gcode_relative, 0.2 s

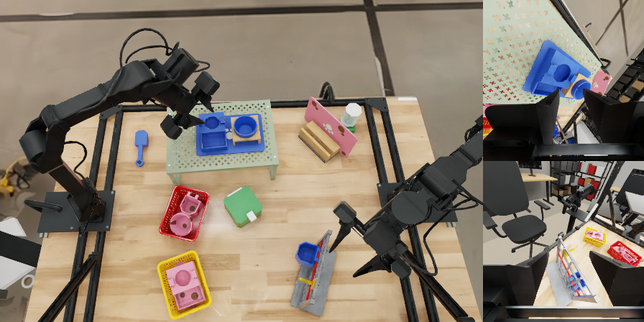R -195 -205 268, -53 67 -51, 73 67 12, 64. L 201 104 232, 12 -51 -85, 57 -67 48, 36. Camera -308 7 1020, 43 0 -90, -2 -100 -2

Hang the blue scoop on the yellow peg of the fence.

T1 G91 G1 X0.0 Y0.0 Z0.0 A0.0 B0.0 C0.0 S65.1
T2 G91 G1 X-1.1 Y6.9 Z-1.3 A0.8 B-2.6 C-2.9 S35.6
